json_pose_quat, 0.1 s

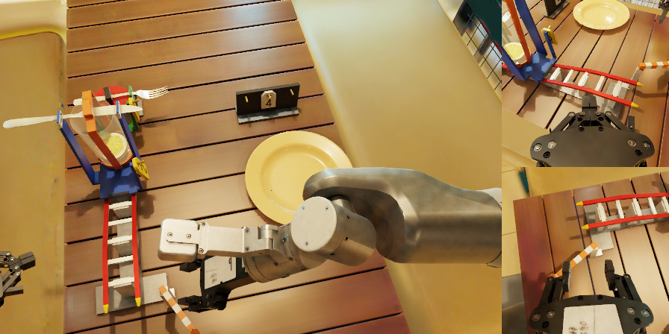R 288 134 188, 10 70 -71, 99 -15 -1, 41. L 363 364 191, 41 -82 -41, -90 -44 -1, 0. Camera 113 78 809, 49 -9 -87, -18 -98 0
{"right": {"position": [0.288, 0.134, 0.188], "rotation": [0.253, -0.702, -0.600, -0.287], "gripper": 0.041}, "left": {"position": [0.363, 0.364, 0.191], "rotation": [0.284, 0.713, -0.444, 0.463], "gripper": 0.000}}

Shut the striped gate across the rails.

{"right": {"position": [0.282, 0.133, 0.172], "rotation": [0.238, -0.709, -0.603, -0.278], "gripper": 0.042}, "left": {"position": [0.361, 0.363, 0.190], "rotation": [0.284, 0.714, -0.443, 0.462]}}
